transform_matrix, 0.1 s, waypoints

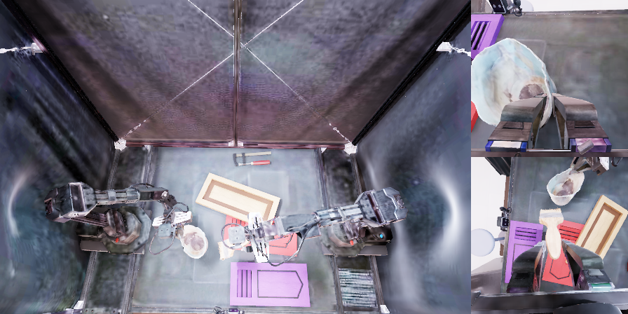R -84 -34 285, -8 46 -89, 99 15 -1, 27. L -37 221 100, -60 -22 -77, -16 98 -15, 5. Camera -217 4 1241, 43 0 -90, 1 -100 1
right matrix: -0.130 0.989 -0.075 -0.084 0.877 0.150 0.457 -0.034 0.463 -0.007 -0.886 0.285; gripper: 0.027
left matrix: -0.786 -0.159 -0.597 -0.037 -0.031 0.975 -0.219 0.221 0.617 -0.154 -0.772 0.100; gripper: 0.005

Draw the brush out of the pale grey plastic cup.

right matrix: -0.101 0.992 -0.076 -0.063 0.886 0.125 0.446 0.001 0.452 -0.022 -0.892 0.294; gripper: 0.016
left matrix: -0.787 -0.157 -0.597 -0.037 -0.029 0.975 -0.219 0.221 0.616 -0.155 -0.772 0.100; gripper: 0.003
